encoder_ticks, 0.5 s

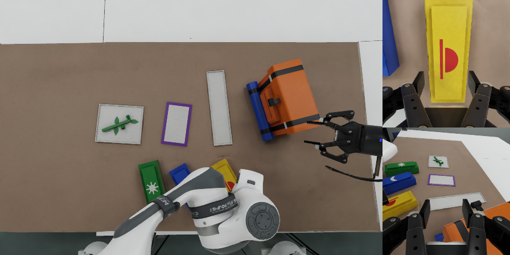R joints 60 -38 -69 -133 35 125 -109, 507 -337 284, 20 88 -42, 98 -16 11, 51. L joints -28 24 -42 -103 17 121 -100, 312 -154 103, -3 -3 -100, 47 -88 1, 64. Camera 450 -11 870, 12 1 -99, -1 -100 -1
2732,1618,1265,532,2446,3466,810,51,1732,2323,1573,879,2237,3430,905,64

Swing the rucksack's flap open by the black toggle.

2735,1779,1348,615,2321,3464,903,52,1820,2073,1532,615,2079,3504,1002,64
